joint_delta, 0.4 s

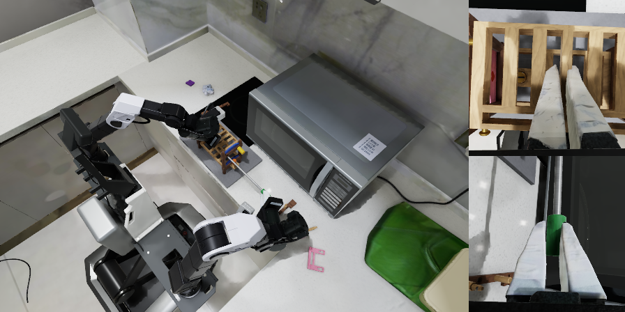R joints -22 113 -41 -18 66 -117, 363 -306 137, 57 76 -31, 49 0 87, 16. L joints -50 139 -127 48 25 -43, 401 -14 141, 64 -2 -77, -3 -100 0, 8. Camera 37 -514 989, 35 39 -85, 74 -67 0

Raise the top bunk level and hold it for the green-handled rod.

R517496520457488529484 L497506486508502495492
